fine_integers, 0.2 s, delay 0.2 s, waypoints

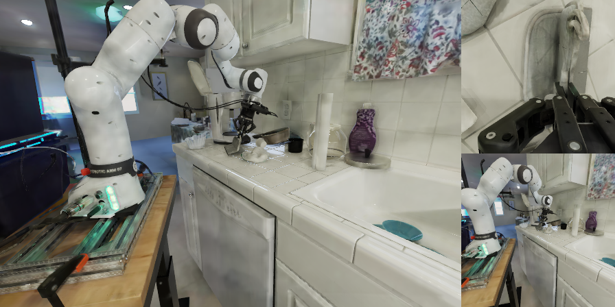R 462 415 74, -36 -5 -93, -93 3 35, 9. Camera 270 -620 289, 13 95 -28, 99 -15 -5
46179,41465,7410,19741,-20218,-3063,916

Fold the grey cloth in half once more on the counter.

47995,43310,6913,19354,-19241,-5001,76
